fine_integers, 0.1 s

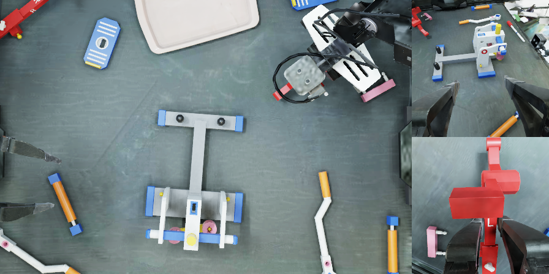R 160 -212 59, -13 11 -99, 79 62 -3, 14. L -42 228 187, -15 -91 -39, -99 16 1, 58. Camera 3 6 871, 3 -2 -100, 0 -100 2
16032,-21245,5895,-13077,-26733,-692,1359,-4222,22794,18719,13532,-15915,8881,5794

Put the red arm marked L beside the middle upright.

16545,-18616,8545,-13991,-26361,-1143,32,-4238,22807,18712,13528,-15913,8882,5920
